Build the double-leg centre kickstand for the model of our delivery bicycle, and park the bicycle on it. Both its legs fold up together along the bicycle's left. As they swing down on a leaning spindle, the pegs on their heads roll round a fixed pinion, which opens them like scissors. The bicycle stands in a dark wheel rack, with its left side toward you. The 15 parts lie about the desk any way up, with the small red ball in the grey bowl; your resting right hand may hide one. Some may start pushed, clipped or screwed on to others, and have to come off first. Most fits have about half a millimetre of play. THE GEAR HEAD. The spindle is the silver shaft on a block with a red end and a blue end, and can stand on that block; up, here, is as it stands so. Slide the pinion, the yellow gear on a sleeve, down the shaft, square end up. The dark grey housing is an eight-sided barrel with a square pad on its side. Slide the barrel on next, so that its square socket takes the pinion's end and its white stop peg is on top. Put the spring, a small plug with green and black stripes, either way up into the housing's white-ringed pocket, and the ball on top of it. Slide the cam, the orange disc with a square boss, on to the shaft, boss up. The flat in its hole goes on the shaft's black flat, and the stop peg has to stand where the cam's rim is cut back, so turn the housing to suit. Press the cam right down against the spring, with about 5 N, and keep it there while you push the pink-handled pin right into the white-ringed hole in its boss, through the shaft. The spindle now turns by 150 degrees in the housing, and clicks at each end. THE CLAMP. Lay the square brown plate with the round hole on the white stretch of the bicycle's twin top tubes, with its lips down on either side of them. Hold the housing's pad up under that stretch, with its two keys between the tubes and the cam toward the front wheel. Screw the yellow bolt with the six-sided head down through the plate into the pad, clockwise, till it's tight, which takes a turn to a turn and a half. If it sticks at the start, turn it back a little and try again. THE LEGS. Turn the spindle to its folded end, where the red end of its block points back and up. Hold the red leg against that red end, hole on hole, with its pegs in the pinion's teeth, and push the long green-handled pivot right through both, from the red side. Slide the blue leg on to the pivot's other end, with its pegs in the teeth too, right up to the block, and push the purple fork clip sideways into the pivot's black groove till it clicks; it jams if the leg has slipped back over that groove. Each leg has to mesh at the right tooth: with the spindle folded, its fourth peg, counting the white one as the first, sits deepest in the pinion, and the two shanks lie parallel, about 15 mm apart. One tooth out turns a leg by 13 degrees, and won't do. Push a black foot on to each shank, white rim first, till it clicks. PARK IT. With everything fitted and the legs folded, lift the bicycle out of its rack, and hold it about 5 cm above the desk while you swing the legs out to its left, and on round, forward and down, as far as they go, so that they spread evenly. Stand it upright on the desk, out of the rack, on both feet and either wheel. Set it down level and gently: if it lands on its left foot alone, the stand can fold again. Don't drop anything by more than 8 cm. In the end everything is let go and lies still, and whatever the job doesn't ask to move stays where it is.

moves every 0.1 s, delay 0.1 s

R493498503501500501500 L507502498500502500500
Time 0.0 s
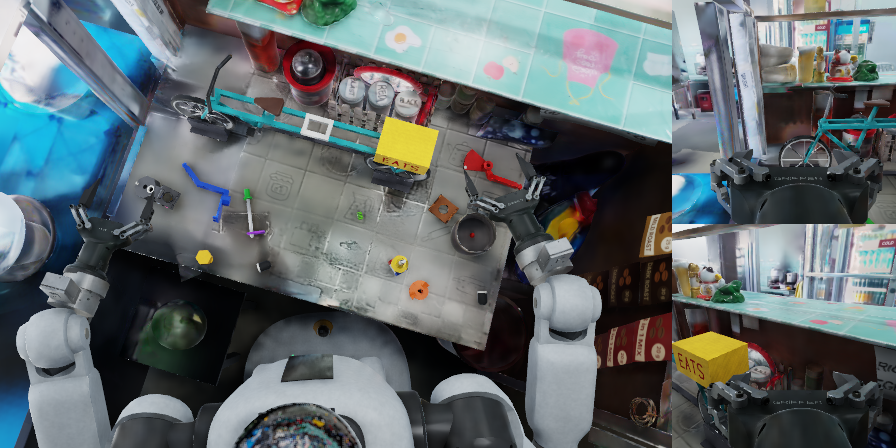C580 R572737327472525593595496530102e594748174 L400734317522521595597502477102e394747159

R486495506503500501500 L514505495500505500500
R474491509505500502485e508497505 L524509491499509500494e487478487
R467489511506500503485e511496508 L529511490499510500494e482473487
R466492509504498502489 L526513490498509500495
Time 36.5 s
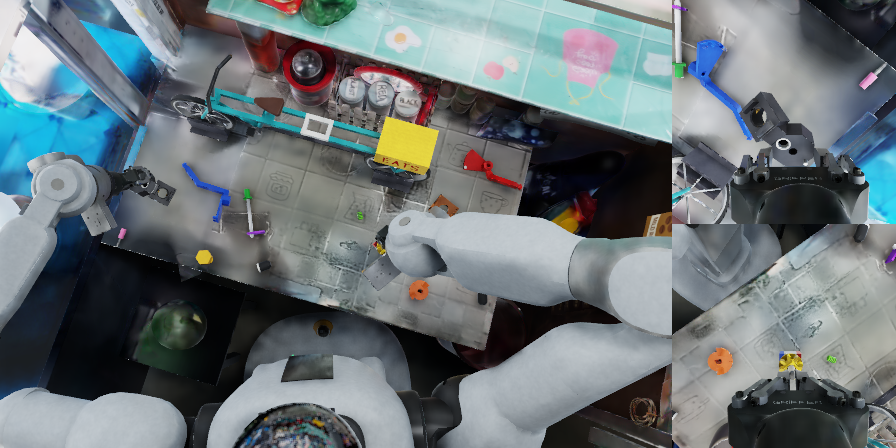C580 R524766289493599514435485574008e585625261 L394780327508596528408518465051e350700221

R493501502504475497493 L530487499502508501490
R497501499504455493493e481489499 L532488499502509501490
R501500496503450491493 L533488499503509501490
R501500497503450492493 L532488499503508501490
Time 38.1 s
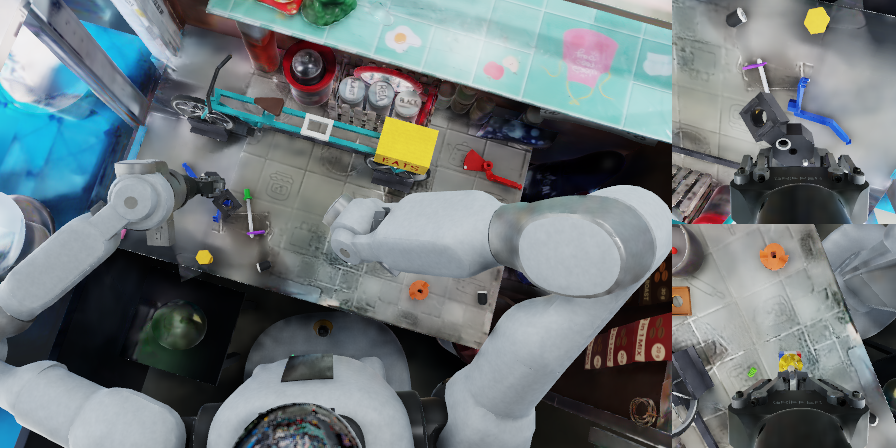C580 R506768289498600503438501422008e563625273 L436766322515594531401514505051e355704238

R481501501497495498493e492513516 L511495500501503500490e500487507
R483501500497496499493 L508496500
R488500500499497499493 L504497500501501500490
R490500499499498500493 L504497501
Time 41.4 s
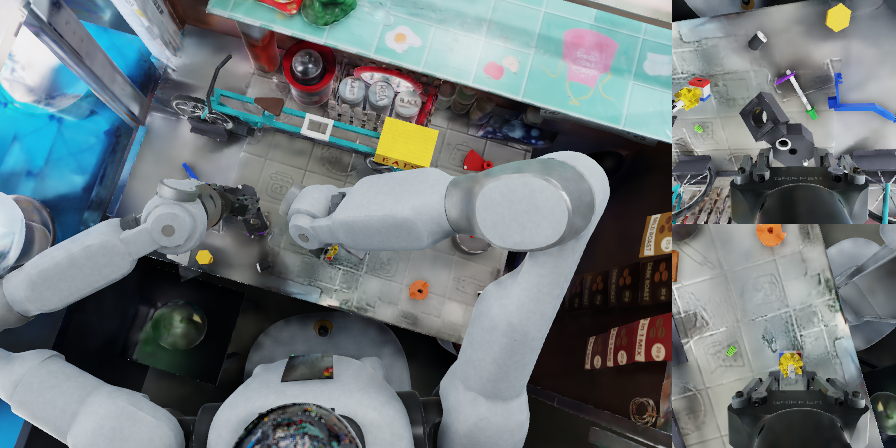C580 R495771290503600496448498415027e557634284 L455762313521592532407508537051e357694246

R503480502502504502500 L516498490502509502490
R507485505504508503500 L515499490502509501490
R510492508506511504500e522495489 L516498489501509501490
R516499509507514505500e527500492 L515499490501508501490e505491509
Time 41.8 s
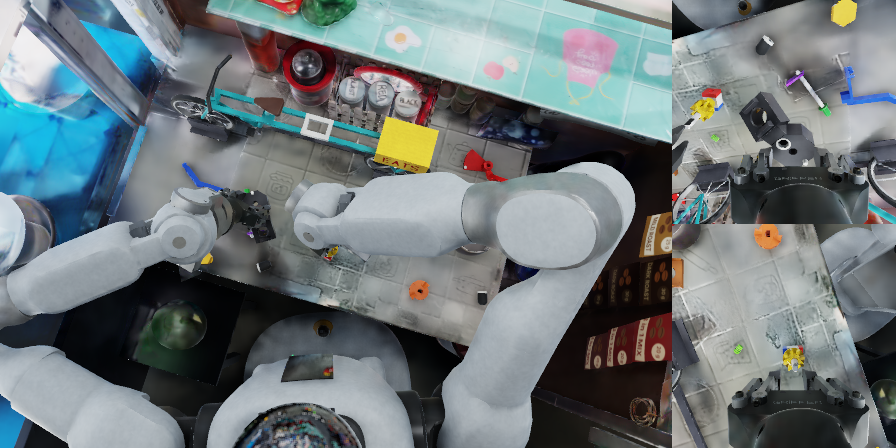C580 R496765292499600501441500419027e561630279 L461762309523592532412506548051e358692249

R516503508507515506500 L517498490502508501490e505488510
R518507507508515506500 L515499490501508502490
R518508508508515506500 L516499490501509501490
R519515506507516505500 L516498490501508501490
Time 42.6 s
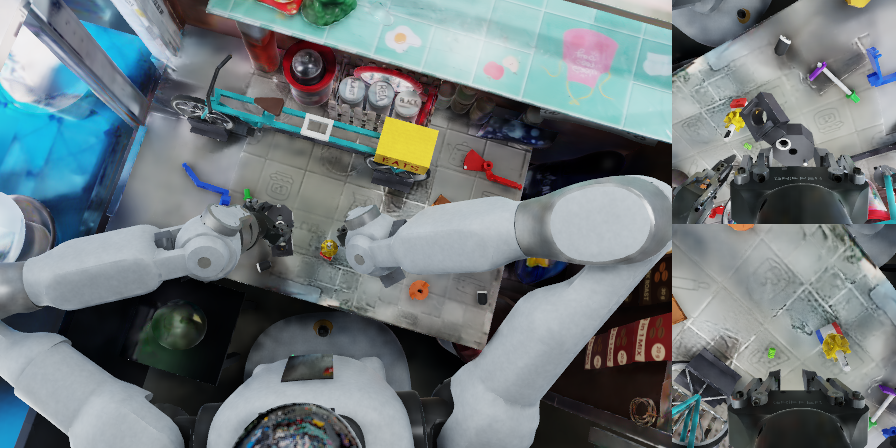C580 R507774302488595528412502453027e577638280 L475761302527591530423501564051e364687258

R516528503506513505505 L529505485
R513521501504510503500 L530506484
R508515498501506502500 L527505487
R504508500501503501500e505512504 L520505490
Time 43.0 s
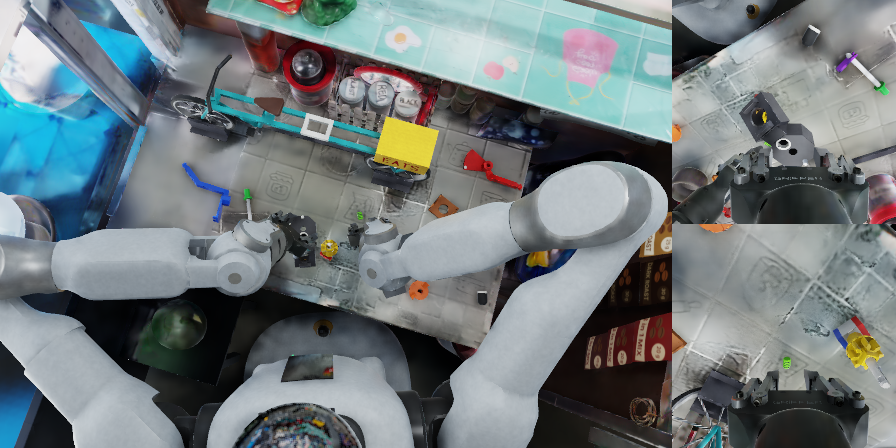C580 R512783305487592538405500468031e578647286 L486762296528591530424501565051e373682269

R503504499 L516505492e520493517
L513504493e518492515
L512502494
L509502496
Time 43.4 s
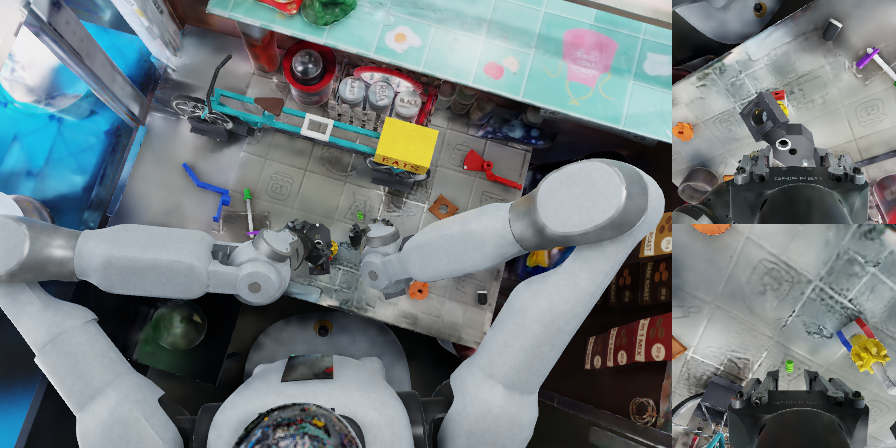C580 R513785304488591539405500470032e579649287 L493764293528591530425501566051e380680276

L508502497
L505502498
L505502497
L506502497
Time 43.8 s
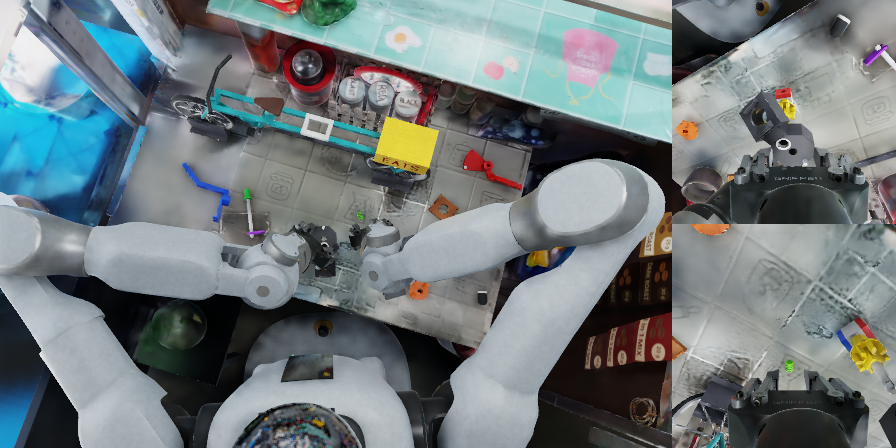C580 R513785304488591539405500470032e579649287 L495764292528591530425501566051e383680278

L508503496e512496508
L506502497e510496506
L502501499
hold
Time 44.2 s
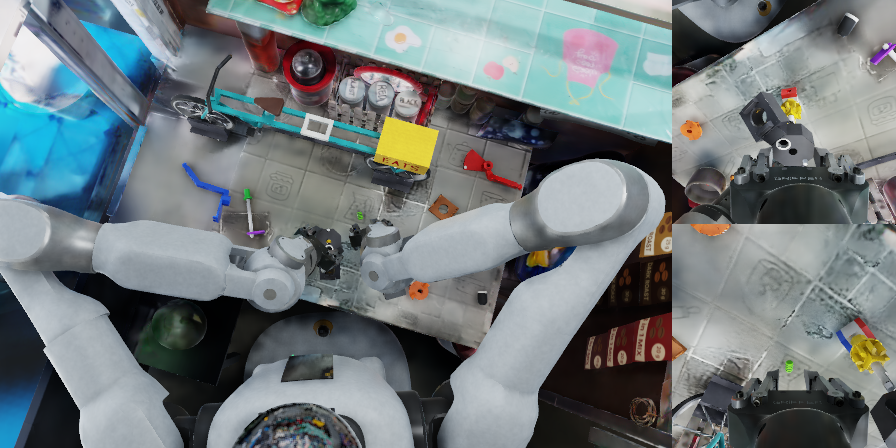C580 R513785304488591539405500470032e579649287 L498765291528591530425501566051e386679280

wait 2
L500503500500499501490
L500505499
L500508499
L500511499500499500490
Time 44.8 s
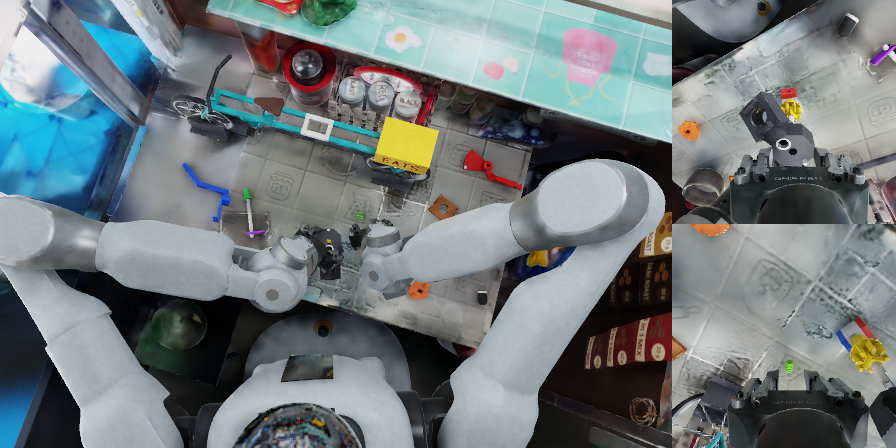C580 R513785304488591539405500470032e579649287 L498766291527591530424500565051e387680281

L500511498
L500510498
L500508499
L501507499
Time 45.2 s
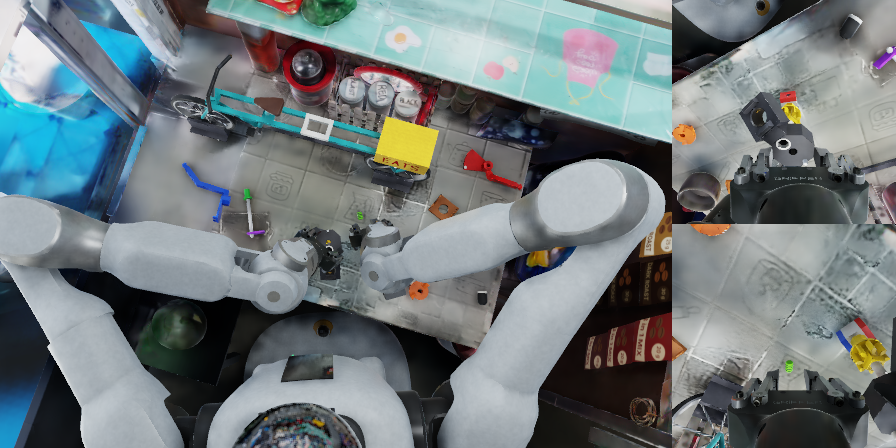C580 R513785304488591539405500470032e579649287 L497769291526591531424500564051e388682282

L501507499
L501507499
L500508498
L500508499
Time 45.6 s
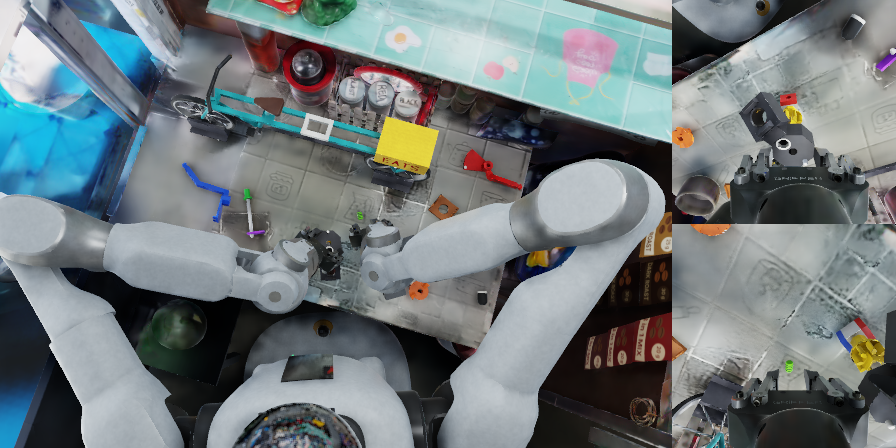C580 R513785304488591539405500470032e579649287 L497772291526591531424500564051e388684282

L501510499
L501511499
L500510498
L500508498
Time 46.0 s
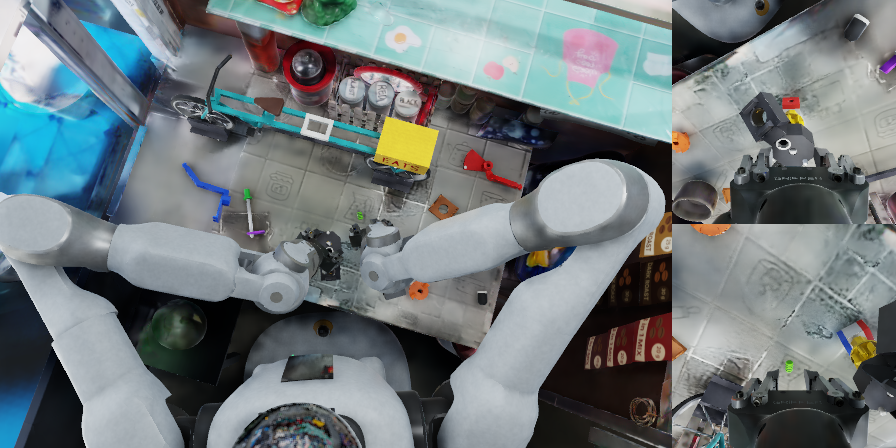C580 R513785304488591539405500470032e579649287 L497775291526591531424500564051e388686282

L501507499
L501507499
L501507499
L501506498
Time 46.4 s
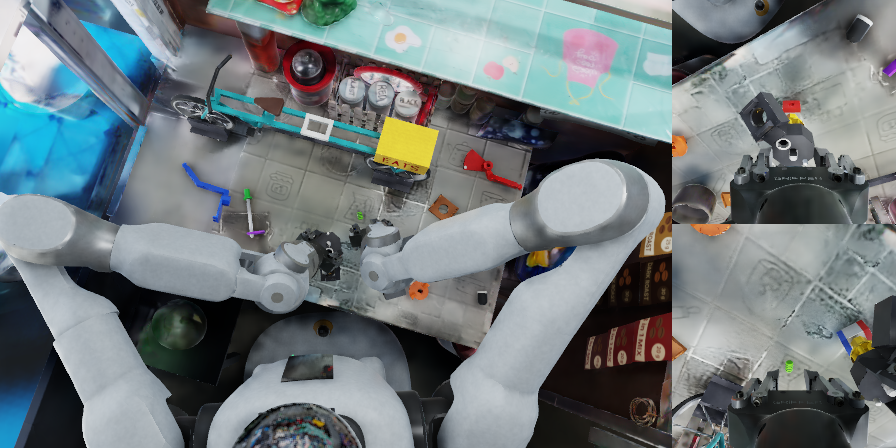C580 R513785304488591539405500470032e579649287 L497778291526591531424500564051e388687282

L501504498
L501502499
L501502499
L501501499
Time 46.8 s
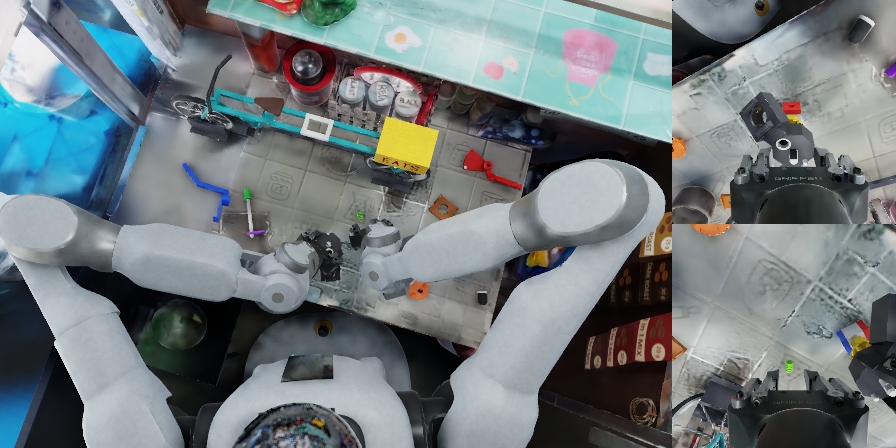C580 R513785304488591539405500470032e579649287 L497779291526591531424500564051e389688282

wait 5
R499508504 L500500499500500500515
R499515507 L500500500500500500515
R498522510500501500495 L500500500500500500513
R498525512500502500495
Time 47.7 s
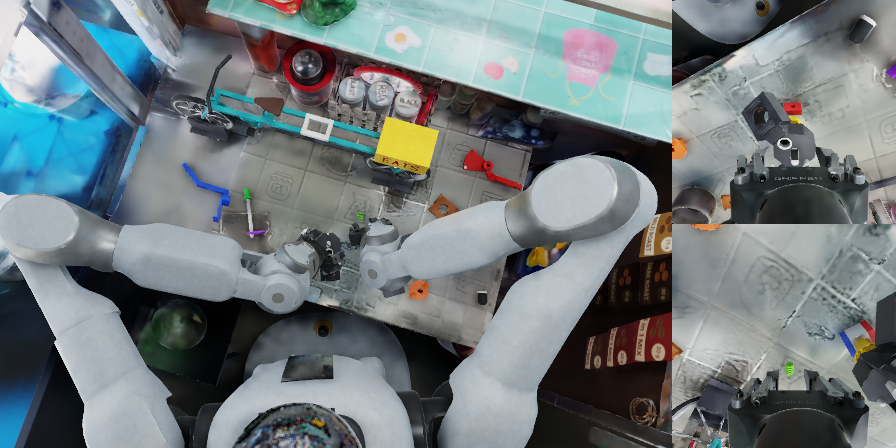C580 R513788306488591539404500471031e578652289 L498779291526591531424500564063e389688283

R498519509 L498495498
R499511506 L497490496
R498504503500499500472 L491479497
R499502502500499500472 L485471497
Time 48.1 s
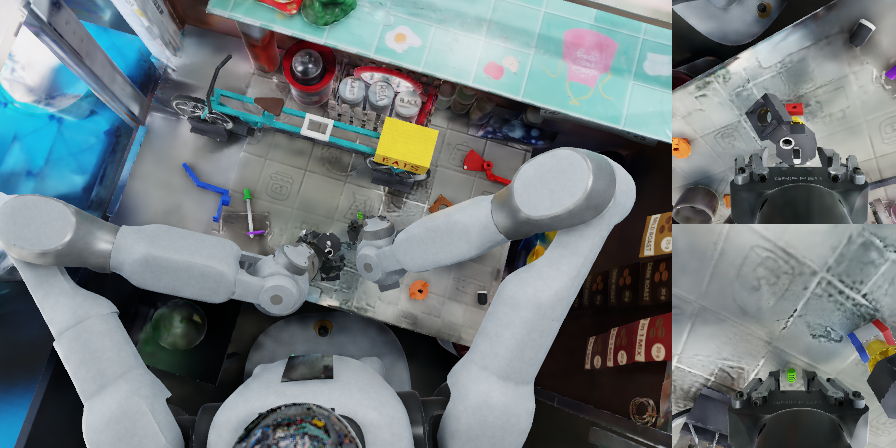C580 R512795309488591539404499472022e575657292 L497777289526592530424501565065e387686282

R499501501500500500483 L482473504
R500500501500500500490 L482481507
R500500501500500500490 L484486508
R500500501500500500490 L487488506
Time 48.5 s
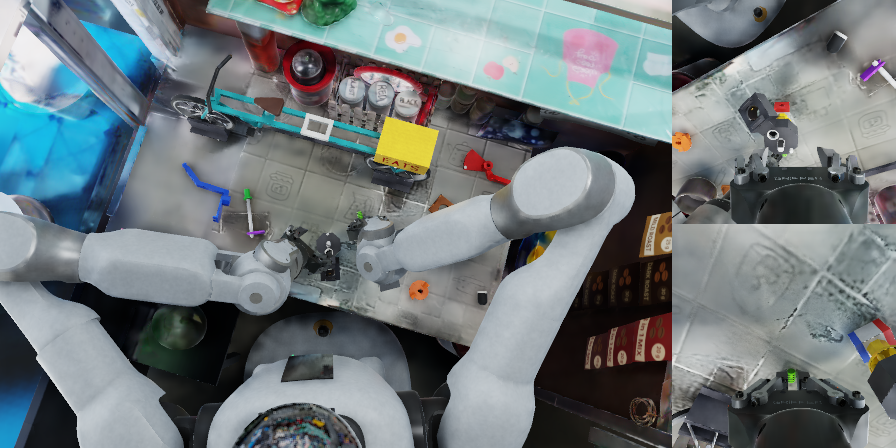C580 R512795309488591539404499472011e575657292 L490768290526592530424501565065e380681275

L490490506
R500500500 L491493505
L493494505
L493495504
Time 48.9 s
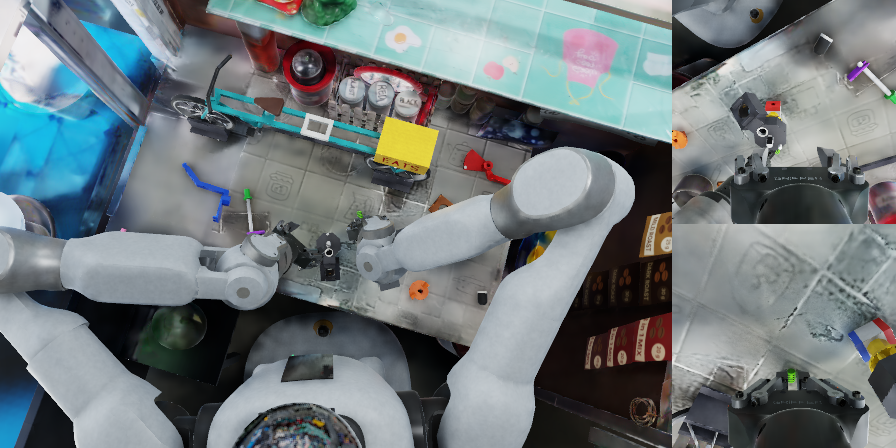C580 R512795309488591539404499472011e575657292 L486765292526592530424501565065e375679271

L494495504
L493495505e495490493
L494495505e496488493
L494497504
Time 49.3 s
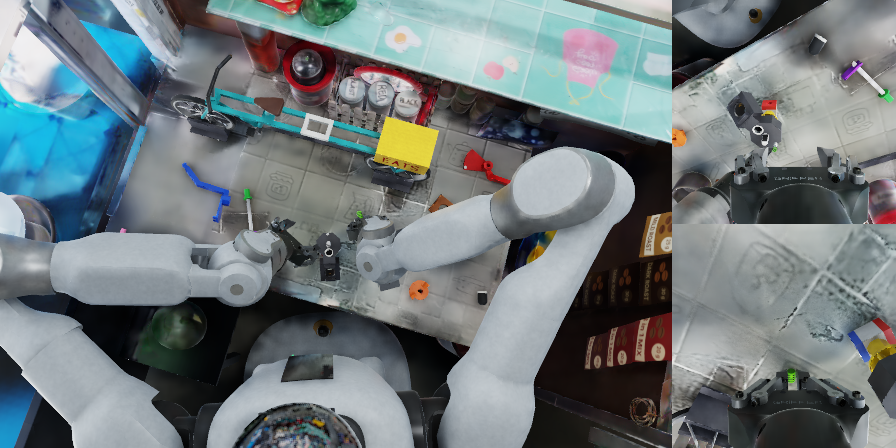C580 R512795309488591539404499472011e575657292 L484763293527591530424501565065e373677268

L497499502
hold
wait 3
R500493500
R500485500
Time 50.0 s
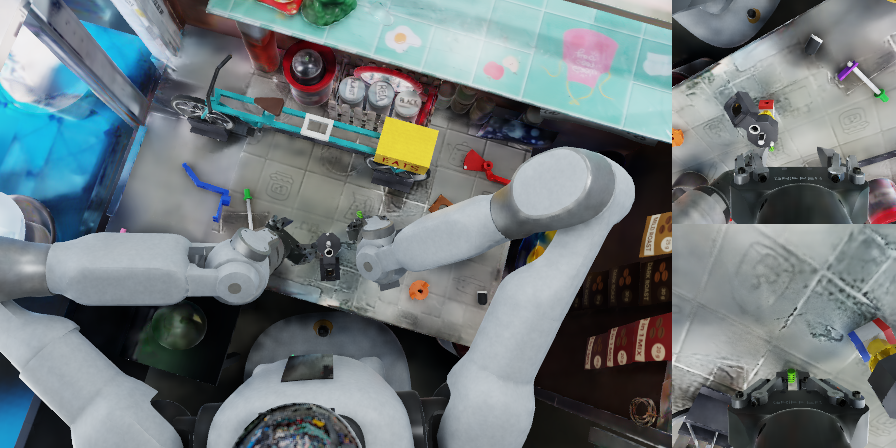C580 R512794309488591539404499472011e576656292 L484762294526591531424500565065e372676267

R499475499499499502490
R500468498498499504490
R501470497495498508490
R502475494492497511490
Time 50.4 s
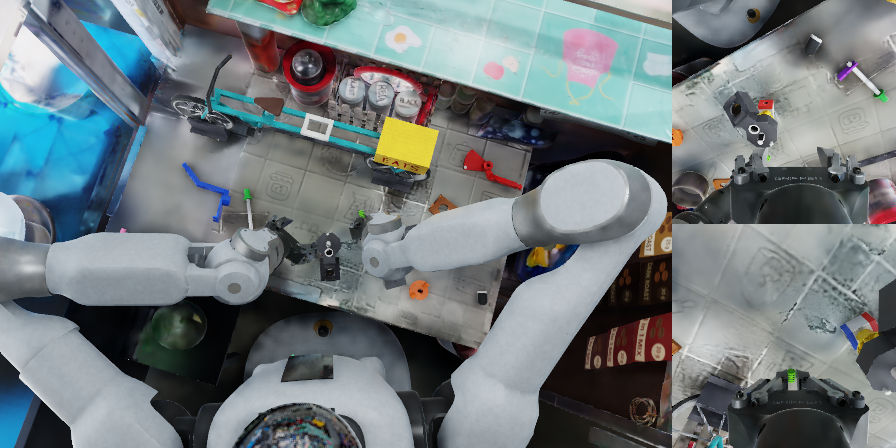C580 R513785307484592535405495470011e583650285 L483762294526591531424500565065e372675267

R506481494491497513490e554500459
R506484494491497514490e551507459
R508486494490497514490
R508486495490497513490
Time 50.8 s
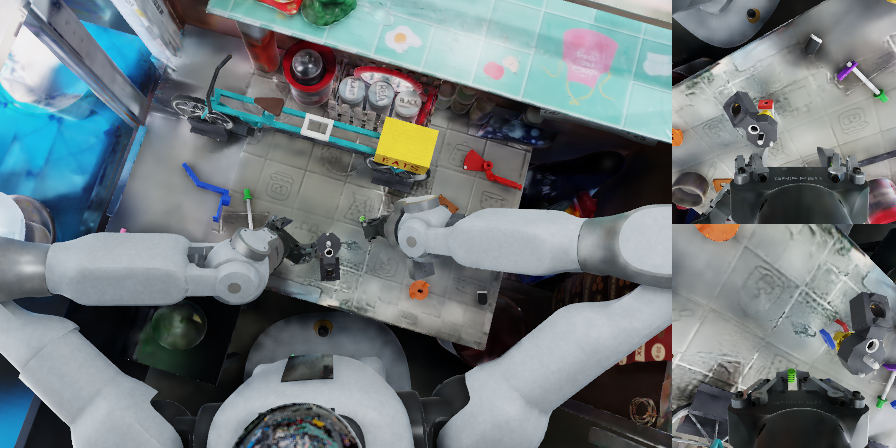C580 R514778302465592519410473466011e602649270 L483762294526591531424500565065e372675267

R508486497490498513490
R507486497490497513490
R508487497491498512490
R508489498491498512490
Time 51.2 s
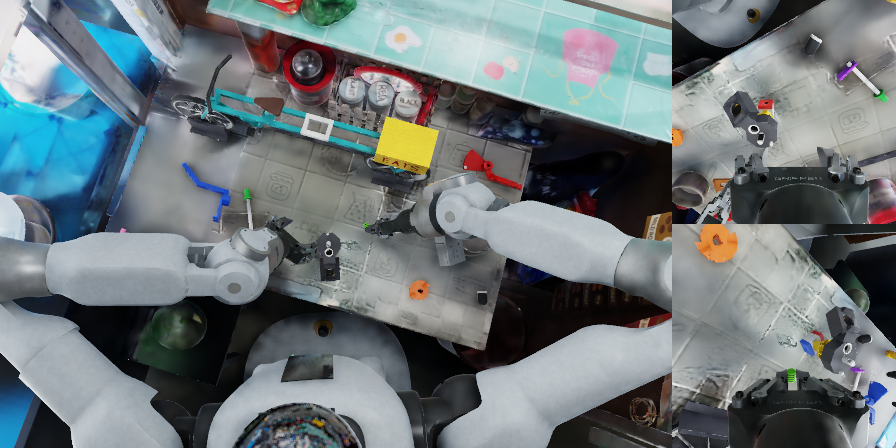C580 R516773298448585501419451467011e613654259 L483762294526591531424500565065e372675267

R506492499494498509490
R506496502496500505490
R502498500486517501490e490485505
R502501502475533498490e481474511
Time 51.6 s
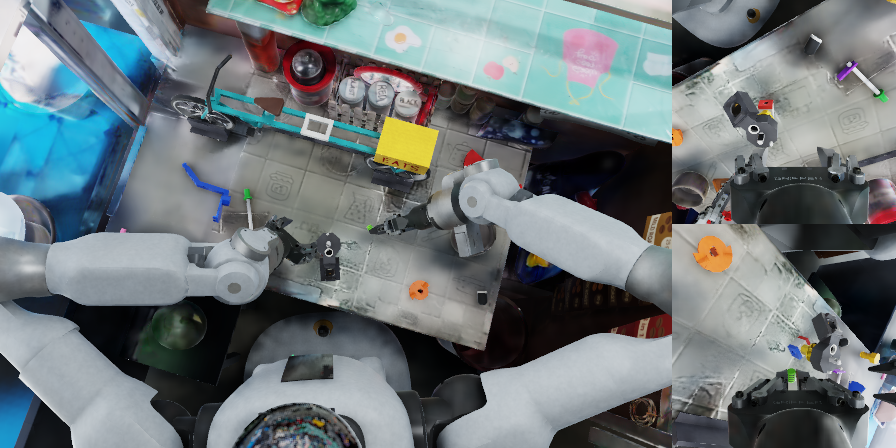C580 R518769297438578492425438476011e616656255 L483762294526591531424500565065e372675267

R505503503472536495490
R505503503472537495490
R505502502472537494490
R505502501472537494490e490490505
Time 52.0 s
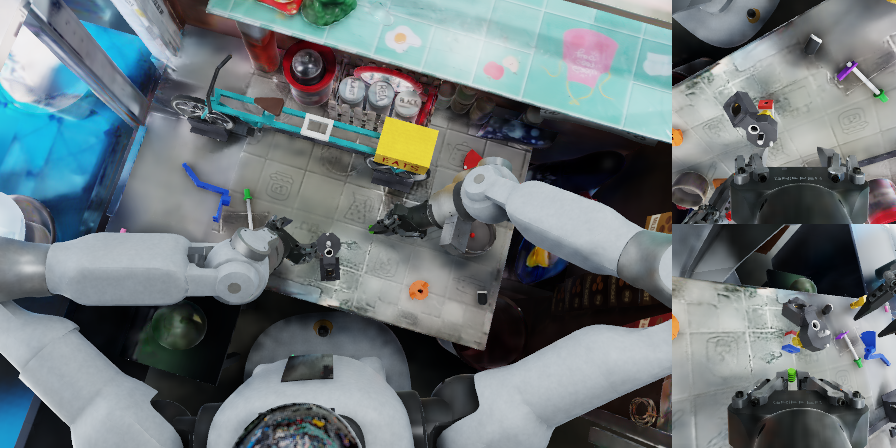C580 R518769298437578493428446544011e609647260 L483762294526591531424500565065e372675267

R504502502472537495490e497497502
R501501501472538497490
R499501498482521499490
R496499495493505503490
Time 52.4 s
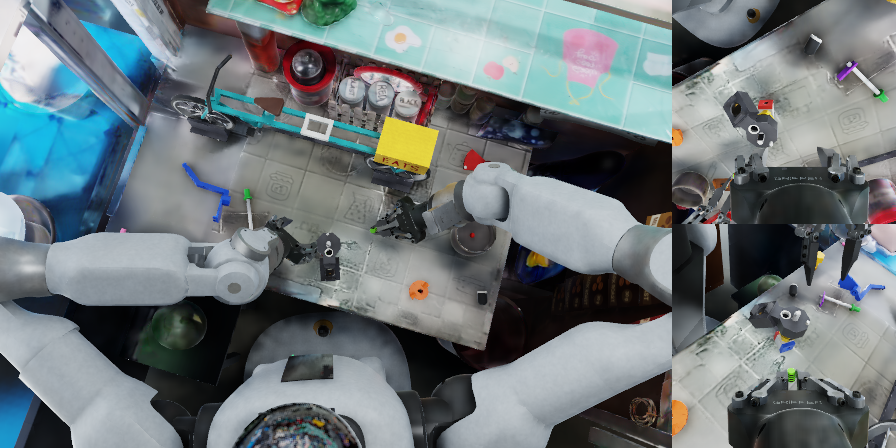C580 R518769299438578494462477590011e606644261 L483762294526591531424500565065e372675267

R488495493494502509490e511516500
R482492490491504513490
R479491489490505515490
R478491488490505516490
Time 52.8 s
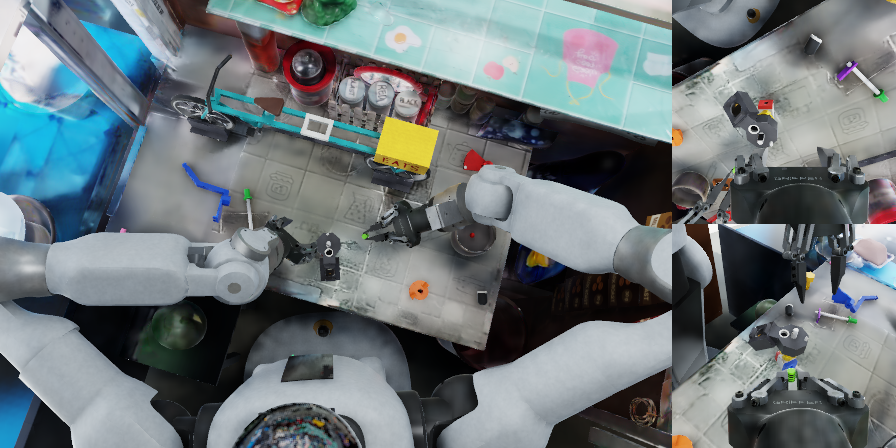C580 R513767295428568490470483594011e609650262 L483762294526591531424500565065e372675267

R478492487490505516490
R478492487490504515490
R487496492494502509490e513525498
R489500494496502507490e512526498
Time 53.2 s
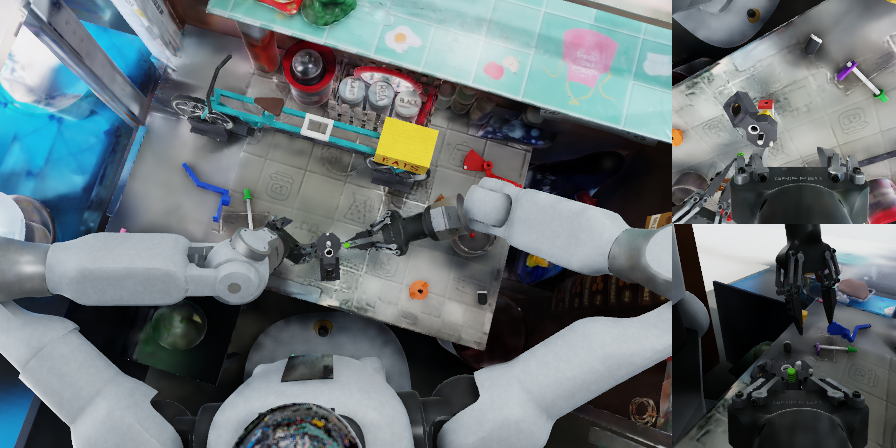C580 R504764290415550486479490597011e612658264 L483762294526591531424500565065e372675267

R486500495496502507490
R488501495496502506490
R491504498498501503490e504516502
R492506499e504516501
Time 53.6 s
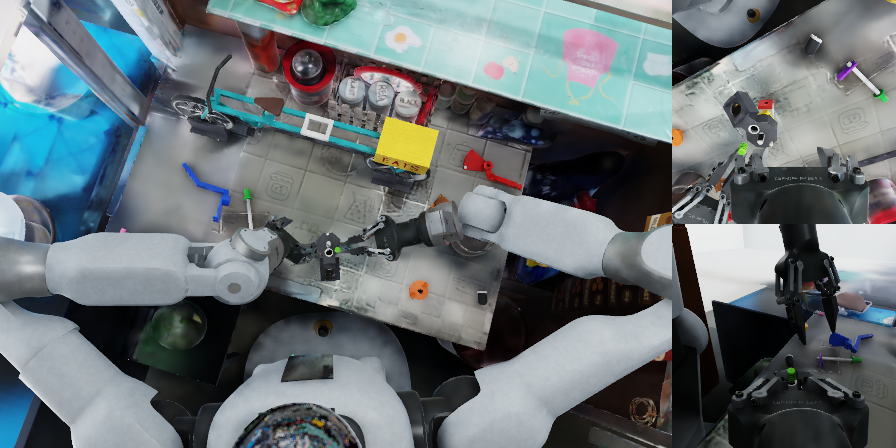C580 R500764288410542486482494598011e615666265 L483762294526591531424500565065e372675267

R493506499
R494505499
R495505499
R495505499e502511501
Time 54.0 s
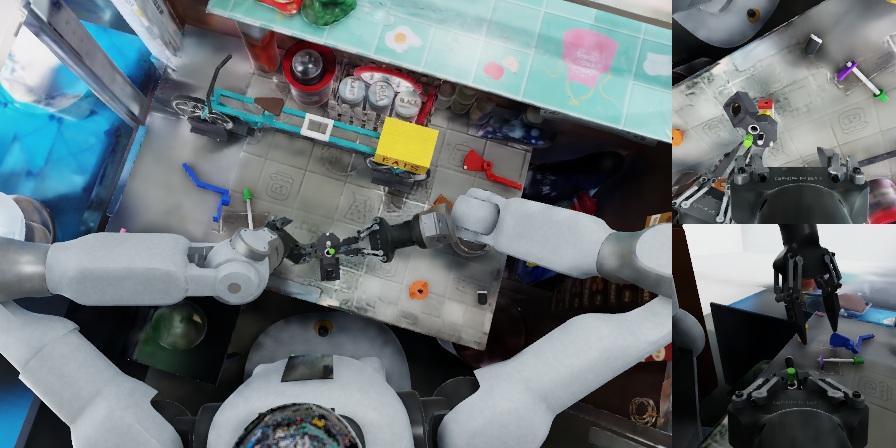C580 R497766288410541486483494598011e615670266 L483762294526591531424500565065e372675267

R495506499e503513500
R497504500
R499503500
hold
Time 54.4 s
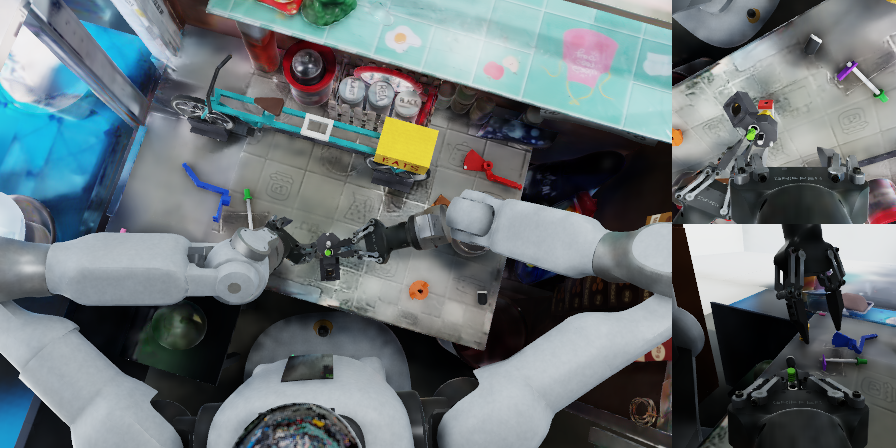C580 R495767287410541486482494598011e615672266 L483762294526591531424500565065e372675267

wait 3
R501501501
R501502501500500498490
R501503501500501497490
R501503501501500497490
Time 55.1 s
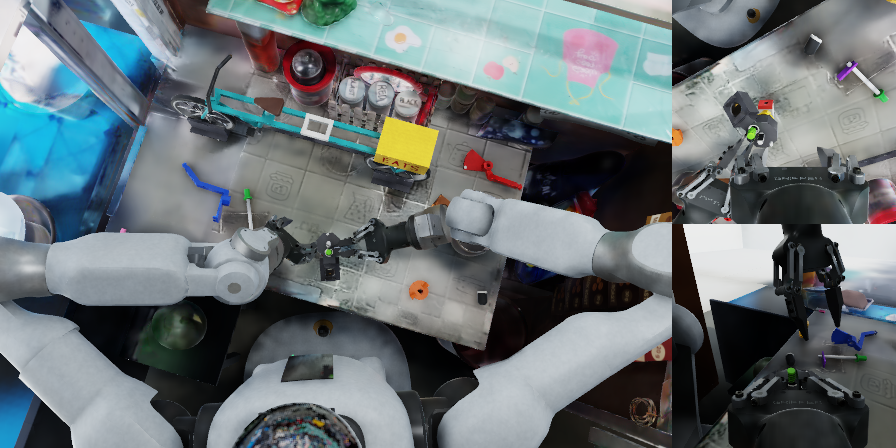C580 R496769288411543487483494598011e615672266 L483762294526591531424500565065e372675267

R500504499
R500504499
R500505498e502505499
R500505499e502506499
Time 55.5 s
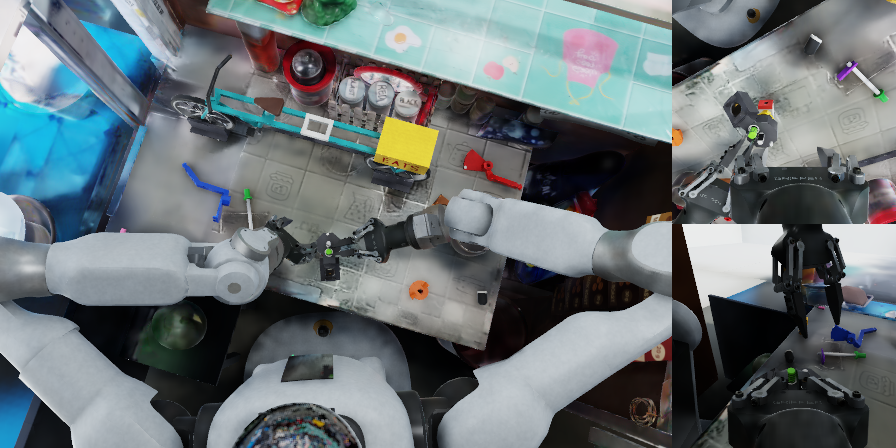C580 R496770288412545487482494598011e615672267 L483762294526591531424500565065e372675267

R501504500
R501503500
hold
hold
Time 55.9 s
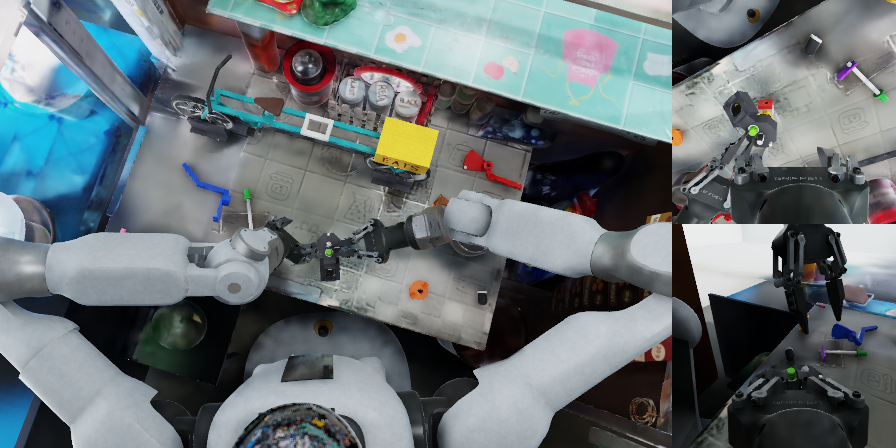C580 R496771288412545487482494598011e615674267 L483762294526591531424500565065e372675267

hold
hold
R500500500500500500514
R500500500500500500506
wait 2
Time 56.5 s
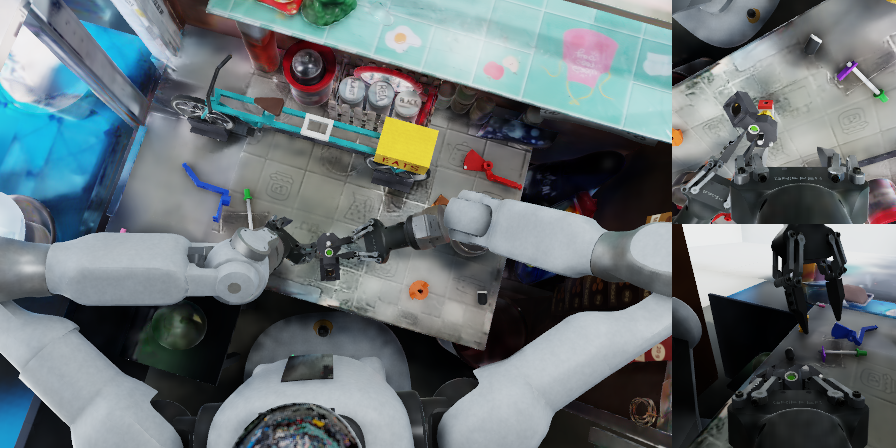C580 R496771288412545487482494598018e615674267 L483762294526591531424500565065e372675267

hold
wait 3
R501497500
R503494500
R504489501500500498500
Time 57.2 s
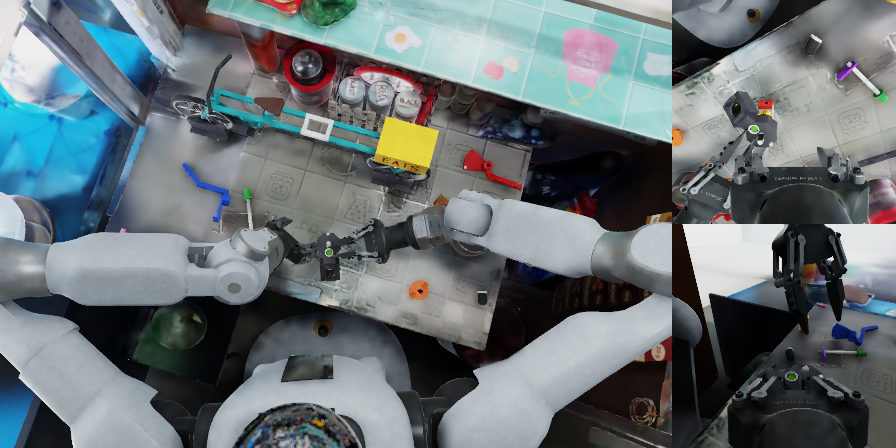C580 R496770288412545487482494598017e616673266 L483762294526591531424500565065e372675267

R505485500500500495500
R503483499501500490500 Le503489500
R501483498501499486500 Le503487500
R502483498502498484500
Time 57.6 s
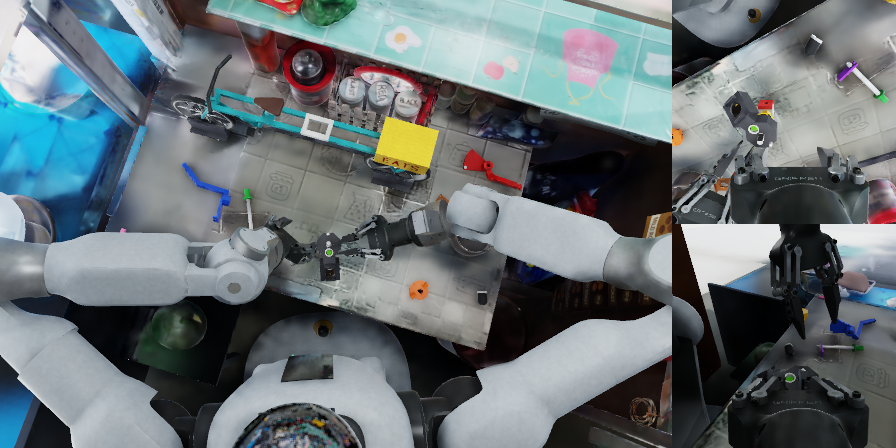C580 R498766289417555487482496598017e617667262 L483762294526591531423501564065e372674267

R506486499502498483500e496476493
R515489501503498483505e498481490
R522491505504498483505
R529494508505498483508 Le503489500
